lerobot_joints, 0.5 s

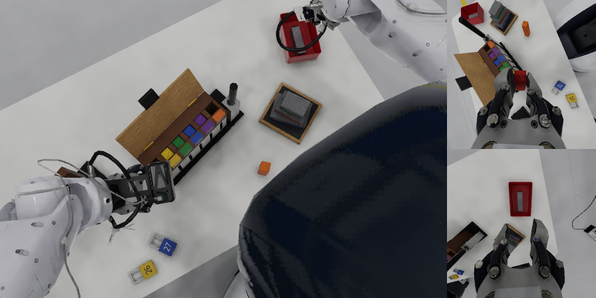R joints -27 -54 59 -81 -53 42 84, 529 -348 207, 32 -13 -94, -40 -92 -1, 42. L joints -46 -58 64 -88 53 -27 37, 396 118 231, -13 -69 -71, -89 39 -22, 22. Camera 260 71 1023, 16 -10 -98, -54 -84 0
{"right_j1.pos": -27.4, "right_j2.pos": -54.1, "right_j3.pos": 59.3, "right_j4.pos": -81.5, "right_j5.pos": -52.7, "right_j6.pos": 41.5, "right_j7.pos": 83.5, "right_grip.pos": 39, "left_j1.pos": -45.9, "left_j2.pos": -57.9, "left_j3.pos": 64.4, "left_j4.pos": -87.9, "left_j5.pos": 53.1, "left_j6.pos": -27.5, "left_j7.pos": 37.2, "left_grip.pos": 21}

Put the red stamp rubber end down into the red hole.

{"right_j1.pos": -27.4, "right_j2.pos": -54.1, "right_j3.pos": 59.3, "right_j4.pos": -81.5, "right_j5.pos": -52.7, "right_j6.pos": 41.5, "right_j7.pos": 83.5, "right_grip.pos": 39, "left_j1.pos": -36.9, "left_j2.pos": -51.9, "left_j3.pos": 61.5, "left_j4.pos": -82.7, "left_j5.pos": 39.8, "left_j6.pos": -26.2, "left_j7.pos": 39.7, "left_grip.pos": 0}
